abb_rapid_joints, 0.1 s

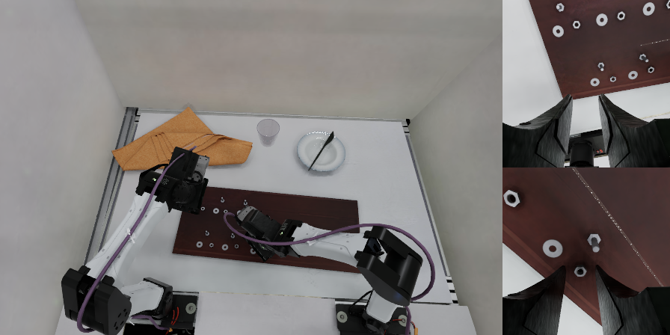R joints 62 102 60 -24 7 12, 185 13 25, 28 31 -91, 75 -67 1, 31. L joints -17 73 67 -59 -1 -4, 254 227 167, 39 -10 -91, -22 -98 1, 32. Camera -102 37 995, 51 3 -86, 5 -100 0
T_ROB_R: MoveAbsJ [61.7,102.1,60.4,-23.9,6.8,11.6], vmax, fine, tool0;
T_ROB_R: g_MoveTo 31.2;
T_ROB_L: MoveAbsJ [-16.9,73.4,66.9,-58.9,-1.2,-4.1], vmax, fine, tool0;
T_ROB_L: g_MoveTo 31.5;

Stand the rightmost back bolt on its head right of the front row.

T_ROB_R: MoveAbsJ [61.9,99.1,65.0,-31.7,7.0,11.9], vmax, fine, tool0;
T_ROB_R: g_MoveTo 32.2;
T_ROB_L: g_MoveTo 32.0;
